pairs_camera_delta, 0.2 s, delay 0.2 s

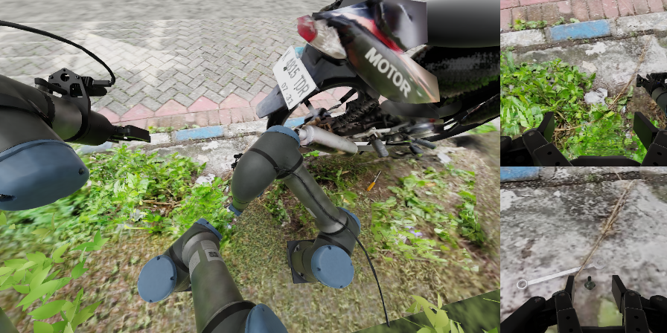R -66 -28 1021, -8 -27 96, 100 -7 7, 45. L -355 -82 429, -6 1 100, 100 -2 6, 87. Camera 944, 3 -49 -87

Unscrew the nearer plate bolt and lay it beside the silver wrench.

R: position x=+4 y=-7 z=-74 rotation rx=+0.0 ry=+0.0 rz=+0.2 grip=-1 | L: rotation rx=+0.0 ry=+0.0 rz=+0.1 grip=+1
